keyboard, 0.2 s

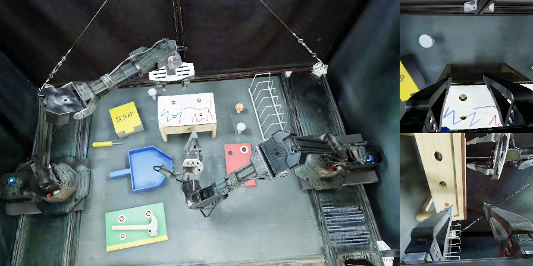R -31 846 379, -4 -1 100, -2 -100 -1, 50. L -107 833 573, -1 99 17, 99 -2 13, 54. Camera 983, -1 91 42, 100 2 0

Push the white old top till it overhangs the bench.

R> f5 L> r1
